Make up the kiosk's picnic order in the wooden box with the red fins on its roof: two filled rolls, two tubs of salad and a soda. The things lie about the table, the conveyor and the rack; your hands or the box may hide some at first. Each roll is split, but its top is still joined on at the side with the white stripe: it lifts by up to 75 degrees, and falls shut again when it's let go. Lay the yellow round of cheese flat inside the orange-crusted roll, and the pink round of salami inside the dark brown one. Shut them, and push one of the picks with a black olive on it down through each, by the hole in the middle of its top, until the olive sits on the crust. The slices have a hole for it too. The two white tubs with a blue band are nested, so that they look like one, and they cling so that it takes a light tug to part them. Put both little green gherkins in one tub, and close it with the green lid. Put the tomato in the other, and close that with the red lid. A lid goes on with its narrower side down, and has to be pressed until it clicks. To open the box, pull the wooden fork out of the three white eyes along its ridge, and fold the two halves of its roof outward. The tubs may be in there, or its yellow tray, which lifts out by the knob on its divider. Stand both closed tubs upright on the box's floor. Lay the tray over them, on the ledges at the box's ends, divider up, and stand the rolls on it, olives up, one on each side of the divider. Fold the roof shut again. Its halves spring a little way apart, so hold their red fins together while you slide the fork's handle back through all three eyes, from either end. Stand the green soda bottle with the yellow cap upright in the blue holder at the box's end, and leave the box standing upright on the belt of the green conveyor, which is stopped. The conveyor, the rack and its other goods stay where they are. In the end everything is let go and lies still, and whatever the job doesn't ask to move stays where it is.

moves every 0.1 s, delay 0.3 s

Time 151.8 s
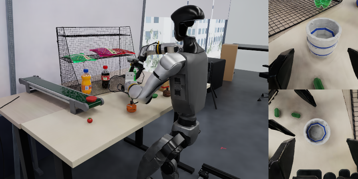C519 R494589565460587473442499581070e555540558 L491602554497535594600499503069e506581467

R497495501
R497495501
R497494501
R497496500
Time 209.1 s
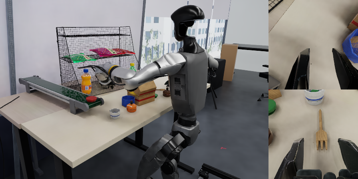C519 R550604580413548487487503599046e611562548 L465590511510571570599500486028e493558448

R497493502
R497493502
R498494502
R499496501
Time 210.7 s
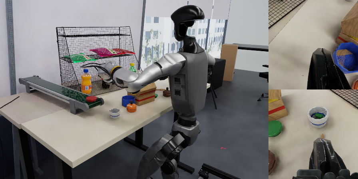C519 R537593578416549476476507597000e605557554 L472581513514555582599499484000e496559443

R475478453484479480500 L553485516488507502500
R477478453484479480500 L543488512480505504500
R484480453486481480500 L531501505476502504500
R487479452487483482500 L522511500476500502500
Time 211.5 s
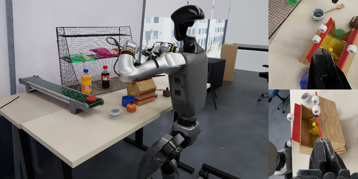C519 R515571546459552425444550566000e576550564 L500565524521564574595503470000e490552453

R499510479498495496500 L498517501e502500492
R498519488499497498500 L500507502
R498523495 L501503501
R498521497e501505499
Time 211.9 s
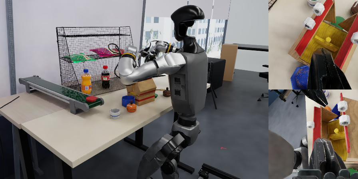C519 R515570535472550418443560556000e570549563 L501576523521571568596500470000e491554454

R497512500e500499500
R498504498 L500502501
R497499499
R497497499
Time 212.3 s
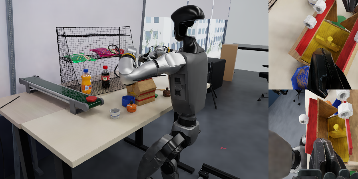C519 R516577533474550417444562555000e570553563 L501577523521570568595501470000e491553453

R497498499
R497497499
R498498499
hold
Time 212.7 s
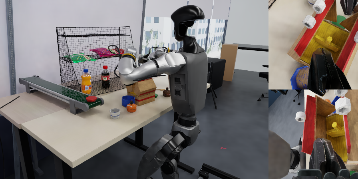C519 R516578533474550417444562555000e570553563 L501577524521570568595500470000e491554453

hold
hold
R505500494 L494500506
R511500488 L489500512
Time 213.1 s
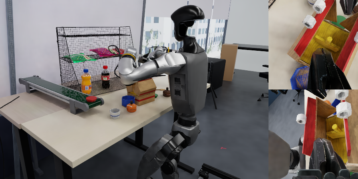C519 R515578533474550417443561555000e570552563 L501577524521570568595500470000e491554453

R518498480 L482497519
R520495477 L479495522
R521496475 L477497523
R522498474 L476501523
R522503475 L476505522
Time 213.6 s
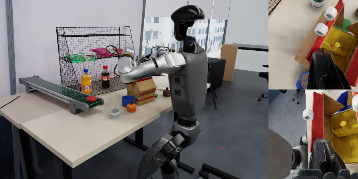C519 R520578528474551418443561556000e574554563 L497576529522570568595499470000e490552458

R522505476 L475508522
R521510477 L477511521
R520512478 L478513521
R518516480 L480516519
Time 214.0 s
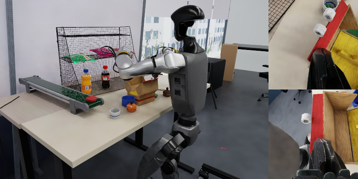C519 R526578521474551418443561555000e580556563 L490578536522570568595499470000e489551465

R516518481 L480518517
R513518485 L485516514
R510518489 L487513511
R506513494 L492505507
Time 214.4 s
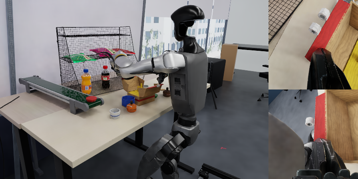C519 R534584512475550417443562554000e586560561 L483585544522571567596498471000e490553472

R504507497 L496499504
R502503499 L498495502
R502503499 L500494502
R502503499 L500494502
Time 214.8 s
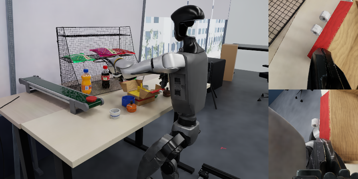C519 R536587510474549417442561554000e589562559 L480590546521571567596498472000e491554476

R502503499 L501494502
R502503499 L501496502
R501502499 L501497501
hold
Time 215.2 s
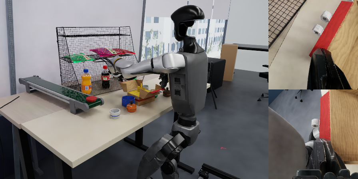C519 R536588510474550417442561554000e590562559 L479589546521571568596499471000e491554476

hold
hold
hold
R501490500 L499491500500500500538
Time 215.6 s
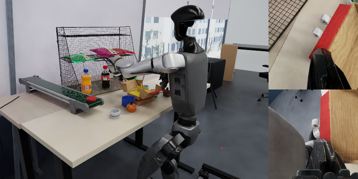C519 R536588509475550417443561554000e590562559 L480589547521571568596500471000e491553476

R501480499 L499482501500500500538
R497473502500501502500 L502475499500501500527
R493472505500503505500 L506474496500503499508
R485482513501506509500 L517481488501508498500
R479490518502508512500 L526489483502512497500
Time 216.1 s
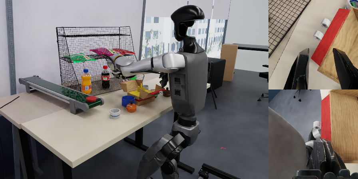C519 R536585510474551418442560556000e589561560 L479584547520571568595501470033e490551476

R478499534504512517500 L539495474503520497500
R479504547506514520500 L546496469504525496500
R485507561508516524500 L549495469505527497500
R489507567509516526500 L547495471505526497500
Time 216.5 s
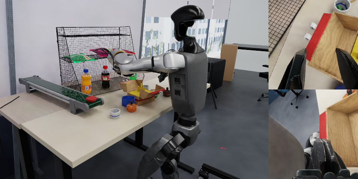C519 R532580514464548420441554560000e591559560 L484579542527570566592501461037e489549471

R495508572510517527500 L540496476504522497500
R497507573511516527500 L533498479503517497500
R504507565510515525500 L521507487502510498500
R508507557510515523500 L512516493502505498500
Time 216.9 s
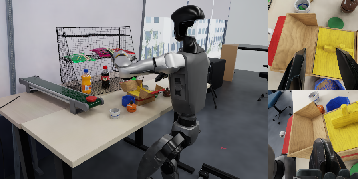C519 R527585536434538435444534576000e601563554 L501578530549567556575500434037e489551461

R516505539509514520500 L505513498502502499500
R521503525508513518500 L501507500
R523500512507510515500
R522497506506509514500
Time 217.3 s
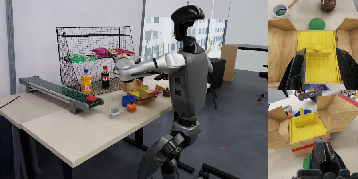C519 R528588554417523449452515586000e605569549 L506580526556565552568500427037e489552458

R514496504505505508500
R506496502503502504500
R501497502e499503498
R501498501e499503498
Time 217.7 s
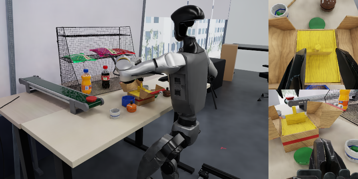C519 R536589558408510462462503592000e608573542 L506581526556565552568501426037e490553458

hold
hold
hold
hold
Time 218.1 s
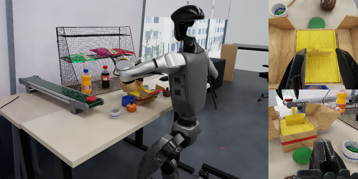C519 R537588559408509463463499593000e609574540 L506582526556564552568500427037e490553458

hold
hold
hold
L502506504
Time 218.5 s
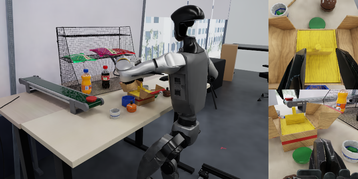C519 R537588558408509463463499593000e609574540 L506581526556564552568500427037e490553458

L505512507
L507519509
L508523509499499500500
L507520507
L505516505
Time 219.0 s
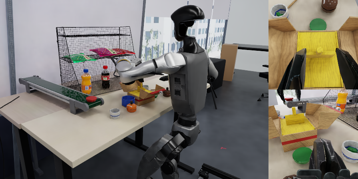C519 R537588559408509463463499593000e609574540 L508585529556564553568500427037e490555460

L502509502
L501505500
L500502499
L501502499
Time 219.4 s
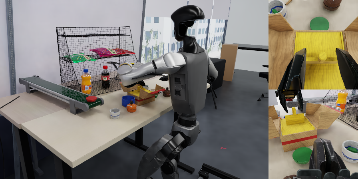C519 R537588559408509463463499593000e609574540 L510590531556564553569500427037e491558461

L501502499
L501502499
hold
hold
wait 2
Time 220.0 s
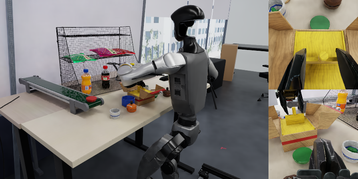C519 R537588558408509463463499593000e609574540 L510591531556564553569500427037e491559462

L500500500500500500462
L500500500500500500462
L500499500500500500477
L500500500500500500491
L500500500500500500491
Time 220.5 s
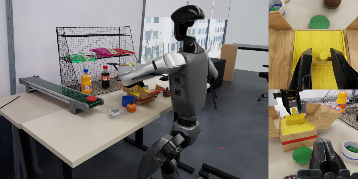C519 R537588558408509463463499593000e609574540 L510591531556564553569500427016e491559462

L500500500500500500491
L500490500
L500479500
L498466500500496500491
L495459500500493499491
L490466498500488499491
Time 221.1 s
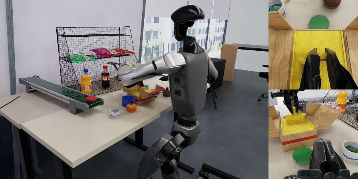C519 R537588558408509463463499593000e609574540 L510590531555565552569500427010e491558461

L484474497500484499491
L468483494500479499491
L455487492501477499491
L442491491501476499491
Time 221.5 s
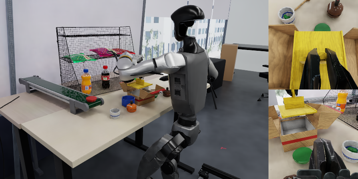C519 R537588558408509463463499593000e609574540 L507578530550565557576500434010e489552460

L435494490501475500491
L431497489501475500491
L429500488501475501491
L436506489501476501491
